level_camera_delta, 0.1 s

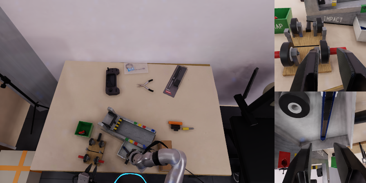R -46 1037 175, -35 85 39, -74 1 -67, 31. L -243 1025 102, 29 26 92, 95 0 -30, 25. Camera 1099, 0 88 48, 100 1 0

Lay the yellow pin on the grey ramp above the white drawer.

R464464505491508513511 L500500500500500500501
